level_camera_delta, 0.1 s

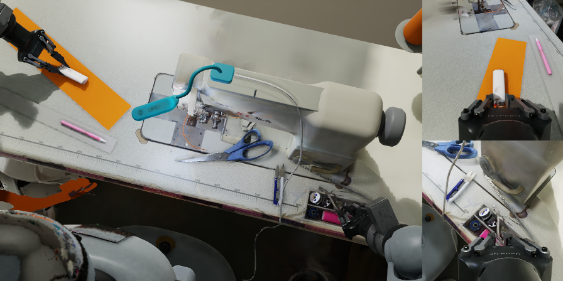R 304 1226 145, -20 90 38, 88 0 47, 16. L -371 1247 501, 59 75 -31, -46 -1 -89, 22. Camera 1267, 0 97 25, 100 0 0

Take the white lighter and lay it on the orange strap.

R500500500500500500499 L501500501500500500478
